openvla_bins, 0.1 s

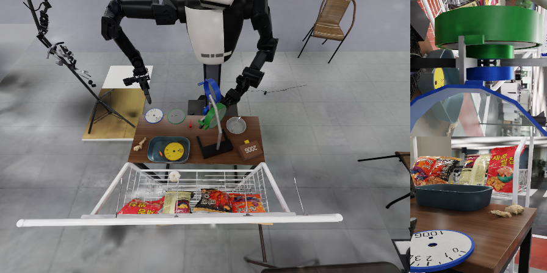R -378 -235 1085, 33 92 -22, -11 27 96, 26. L 80 -149 959, -69 70 -20, -72 -62 32, 11. Camera 953, 0 -46 -89

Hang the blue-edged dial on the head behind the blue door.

126 124 137 122 136 137 72 128 128 128 128 128 128 0
